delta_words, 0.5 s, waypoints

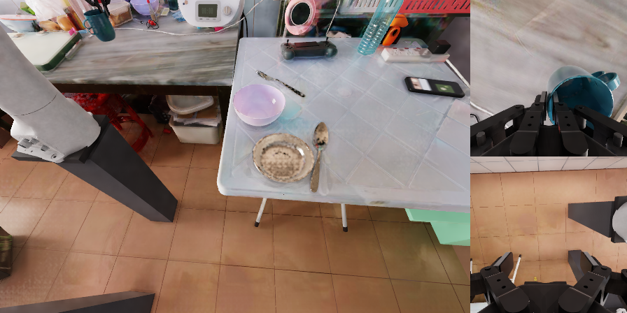R -212 142 -167, -5 100 2, -99 -5 11, 85. L -548 308 916, -4 100 -5, -90 -5 -43, 7. Camera 441, -3 84 54, 100 3 0

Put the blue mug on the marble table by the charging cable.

L left 17 down 23 away 33 tipaway 1 cw 1 close 7
